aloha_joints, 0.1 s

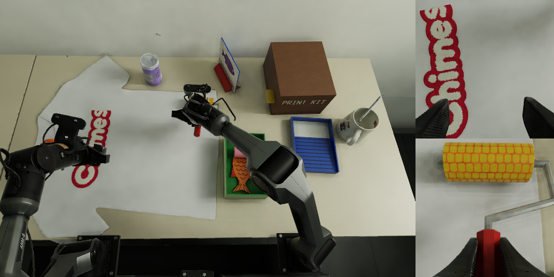R joints 42 127 -107 -18 58 56, 417 -2 71, 36 -3 -93, -9 -100 0, 20. L joints 7 64 -47 -13 51 26, 264 296 189, 45 -10 -89, -22 -98 0, 67. Camera 2 -1 874, 39 -3 -92, -2 -100 3
[0.127, 1.120, -0.819, -0.221, 0.882, 0.453, 0.67, 0.741, 2.210, -1.863, -0.321, 1.005, 0.977, 0.20]

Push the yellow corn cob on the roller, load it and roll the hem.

[0.127, 1.120, -0.819, -0.221, 0.882, 0.453, 0.67, 0.740, 2.193, -1.920, -0.296, 1.087, 0.946, 0.04]
